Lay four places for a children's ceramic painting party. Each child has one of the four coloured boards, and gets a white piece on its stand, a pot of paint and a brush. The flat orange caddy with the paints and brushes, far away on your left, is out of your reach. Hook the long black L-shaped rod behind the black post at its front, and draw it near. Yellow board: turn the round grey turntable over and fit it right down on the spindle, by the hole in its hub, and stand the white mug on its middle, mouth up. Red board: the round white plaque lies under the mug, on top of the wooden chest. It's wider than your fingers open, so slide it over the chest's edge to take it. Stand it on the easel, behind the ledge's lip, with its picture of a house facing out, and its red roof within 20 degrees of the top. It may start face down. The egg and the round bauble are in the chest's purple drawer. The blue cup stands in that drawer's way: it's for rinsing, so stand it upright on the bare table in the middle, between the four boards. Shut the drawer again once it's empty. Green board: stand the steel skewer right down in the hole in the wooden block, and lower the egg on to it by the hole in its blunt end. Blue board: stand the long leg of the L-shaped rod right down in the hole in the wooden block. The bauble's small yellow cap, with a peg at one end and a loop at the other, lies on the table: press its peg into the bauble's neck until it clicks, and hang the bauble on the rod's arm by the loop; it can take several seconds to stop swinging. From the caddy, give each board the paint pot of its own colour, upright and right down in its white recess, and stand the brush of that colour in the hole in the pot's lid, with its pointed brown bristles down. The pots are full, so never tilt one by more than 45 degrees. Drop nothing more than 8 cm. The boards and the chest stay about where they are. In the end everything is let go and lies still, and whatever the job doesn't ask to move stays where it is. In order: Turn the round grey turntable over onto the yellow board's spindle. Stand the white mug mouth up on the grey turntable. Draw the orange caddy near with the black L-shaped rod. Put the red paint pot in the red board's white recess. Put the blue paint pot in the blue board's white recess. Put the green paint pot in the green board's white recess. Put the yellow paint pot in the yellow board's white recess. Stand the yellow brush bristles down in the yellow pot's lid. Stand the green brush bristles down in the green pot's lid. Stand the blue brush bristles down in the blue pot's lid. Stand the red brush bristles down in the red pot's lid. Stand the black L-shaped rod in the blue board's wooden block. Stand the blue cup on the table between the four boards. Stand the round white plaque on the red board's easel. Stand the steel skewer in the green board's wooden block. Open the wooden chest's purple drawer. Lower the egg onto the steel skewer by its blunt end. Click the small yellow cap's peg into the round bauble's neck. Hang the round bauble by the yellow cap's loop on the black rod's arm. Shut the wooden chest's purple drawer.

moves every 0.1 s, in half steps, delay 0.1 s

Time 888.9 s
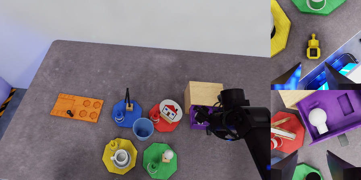C559 R566660304485595528583527452047 L493683244536587534570499429037

R527528543484442462500
R522522530484452470500
R516514516488470479500
R511510507490480487500
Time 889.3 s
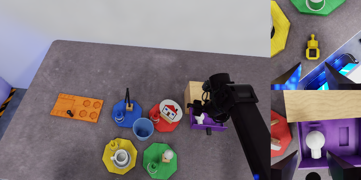C559 R570664313499598517598505482047 L493683244536587534570499429037

R506506501493490493500
R504504498498496496500
R504504498
hold
